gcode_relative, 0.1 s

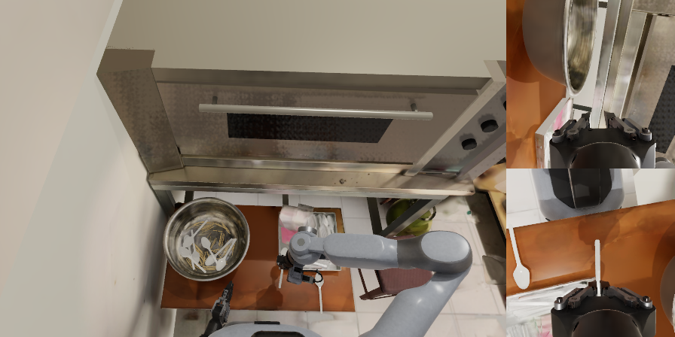R 322 -85 110, 1 14 -99, 18 97 14, 6. L 245 101 185, 94 -32 -12, 18 15 97, 24. Camera 59 50 1316, 50 -1 -87, 1 -100 2

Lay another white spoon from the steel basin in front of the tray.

T1 G91 G1 X-5.7 Y-11.2 Z-6.0 A-0.9 B-0.4 C1.1 S0.0
T2 G91 G1 X0.0 Y-1.5 Z-0.2 A10.6 B-3.3 C-1.7 S24.6
